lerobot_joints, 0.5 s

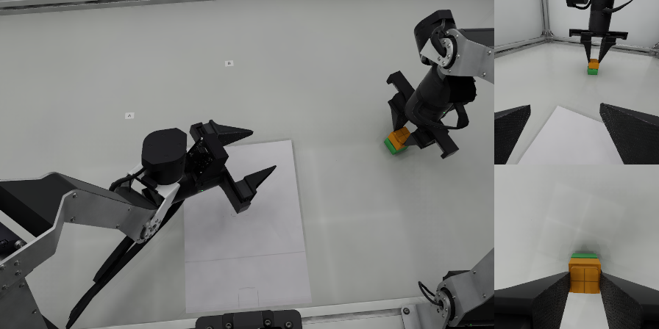R joints -4 106 66 -50 0 67, 321 -313 46, 0 0 -100, -94 -35 0, 31. L joints -39 112 34 58 25 9, 295 -40 84, 40 -86 -31, -91 -42 0, 77. Camera 12 6 704, 39 -4 -92, -9 -100 0
{"right_j1.pos": -3.6, "right_j2.pos": 106.0, "right_j3.pos": 66.1, "right_j4.pos": -49.6, "right_j5.pos": 0.4, "right_j6.pos": 67.2, "right_grip.pos": 35, "left_j1.pos": -39.1, "left_j2.pos": 111.9, "left_j3.pos": 34.5, "left_j4.pos": 57.7, "left_j5.pos": 24.6, "left_j6.pos": 8.9, "left_grip.pos": 87}

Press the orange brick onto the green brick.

{"right_j1.pos": -3.6, "right_j2.pos": 106.6, "right_j3.pos": 64.6, "right_j4.pos": -47.3, "right_j5.pos": 0.6, "right_j6.pos": 67.4, "right_grip.pos": 0, "left_j1.pos": -54.4, "left_j2.pos": 133.4, "left_j3.pos": 65.7, "left_j4.pos": 47.3, "left_j5.pos": 14.4, "left_j6.pos": 5.8, "left_grip.pos": 75}
